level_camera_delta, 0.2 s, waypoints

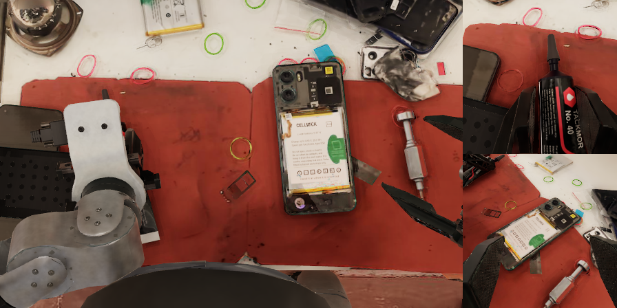R 163 575 108, -72 46 51, 56 -4 83, 68. L -124 672 151, -12 72 68, 99 1 15, 30. Camera 695, 0 98 19, 100 0 0

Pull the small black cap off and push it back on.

R491502502499495499464 L503479504501507499470
